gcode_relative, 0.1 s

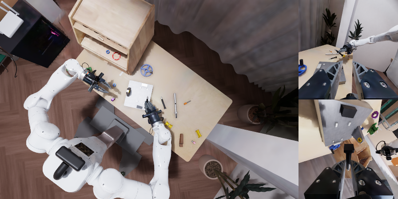R 450 -114 158, 49 81 -31, -65 58 49, 12. L 364 136 241, 4 -99 -13, -95 -7 30, 24. Camera 429 -148 1280, 4 3 -100, 58 -81 0

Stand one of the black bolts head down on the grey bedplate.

T1 G91 G1 X-6.1 Y11.6 Z4.4 A1.4 B-1.3 C2.2 S0.0
T2 G91 G1 X0.3 Y-0.5 Z0.0 A0.1 B-0.1 C-0.1 S23.6
